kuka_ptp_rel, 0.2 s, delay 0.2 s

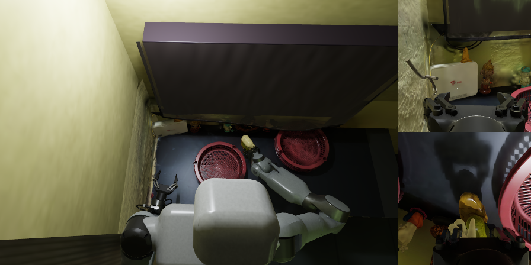R joints -43 36 -30 97 -119 30 -32, 486 -244 95, 59 4 -81, -36 91 -22, 42. L joints 112 -78 -31 -109 -4 -17 3, 298 208 204, 95 -16 -26, -16 -99 -1, 89. Camera 18 21 1540, 36 2 -93, 3 -100 -1

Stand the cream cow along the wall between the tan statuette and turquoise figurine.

R: PTP_REL {A1 3.33, A2 1.00, A3 -1.73, A4 -0.21, A5 -3.25, A6 1.96, A7 4.26}
R: GRIP(0.0)
L: GRIP(89.4)
